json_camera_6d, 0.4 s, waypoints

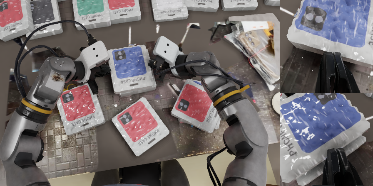R 28 -83 678, -74 -8 67, 37 -88 30, 0. L -85 -64 664, 62 -8 78, 46 84 -28, 0. Camera 674, 0 -30 -95
{"right": {"position": [0.028, -0.083, 0.678], "rotation": [-0.566, -0.469, -0.679, 0.369, -0.880, 0.300], "gripper": 0.000}, "left": {"position": [-0.085, -0.064, 0.664], "rotation": [0.630, -0.535, -0.563, 0.462, 0.841, -0.282], "gripper": 0.000}}

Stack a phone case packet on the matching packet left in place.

{"right": {"position": [0.030, -0.081, 0.696], "rotation": [-0.561, -0.453, -0.692, 0.355, -0.888, 0.294], "gripper": 0.000}, "left": {"position": [-0.073, -0.061, 0.686], "rotation": [0.639, -0.518, -0.569, 0.442, 0.852, -0.280], "gripper": 0.000}}
